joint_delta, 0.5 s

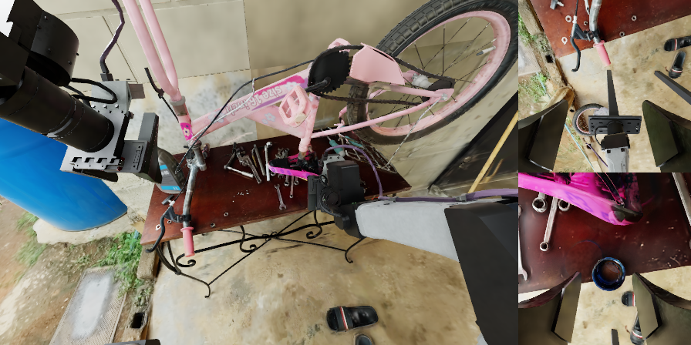R joints 16 106 52 18 6 5, 446 -115 44, 80 13 -59, 15 -99 -2, 59. L joints 11 84 109 -88 5 9, 268 274 313, 46 1 -89, 1 -100 0, 87. Camera 54 -2 558, 68 14 -72, 13 -99 -7

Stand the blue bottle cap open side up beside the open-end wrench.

R501504498516510495499
